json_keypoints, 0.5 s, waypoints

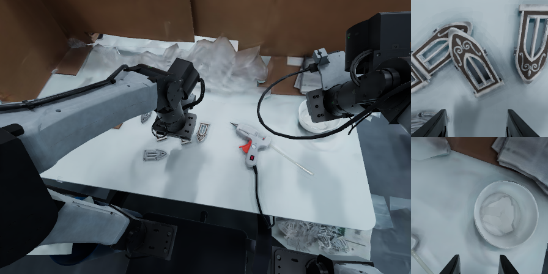R 360 -191 168, 51 -1 -86, 30 -94 19, 31. L 288 163 69, 11 8 -99, -5 -100 -8, 48. Camera 55 -1 556, 42 16 -89, 18 -98 -9
{"right": {"points": [299.6, -189.4, 271.5, 352.7, -166.8, 163.3, 368.0, -214.7, 172.9]}, "left": {"points": [274.4, 153.4, 187.4, 286.3, 129.0, 65.7, 289.7, 196.3, 71.3]}}

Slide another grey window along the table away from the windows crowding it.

{"right": {"points": [299.5, -189.4, 271.7, 352.7, -166.5, 163.4, 368.2, -215.2, 173.2]}, "left": {"points": [291.8, 128.8, 184.2, 318.1, 113.3, 63.1, 293.3, 177.2, 69.1]}}
